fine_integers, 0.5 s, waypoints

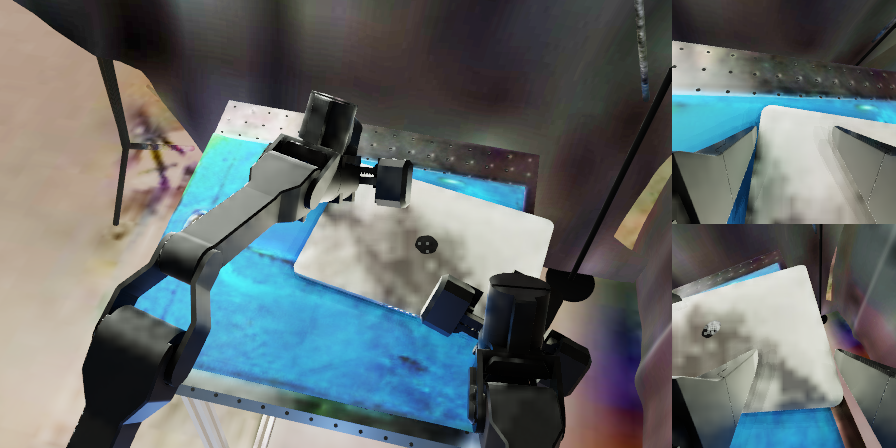R 598 114 30, 74 33 -59, 23 -94 -24, 70. L 667 385 27, 73 9 -68, 32 -92 23, 70. Camera 146 2 762, 47 39 -79, 63 -78 -1
59785,11400,2969,-25388,-1503,-12090,6997,66680,38538,2669,27405,6067,12304,7016

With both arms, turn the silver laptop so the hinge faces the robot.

55726,11326,3121,-26595,359,-10948,6890,67876,35066,3000,26854,3292,12601,6834
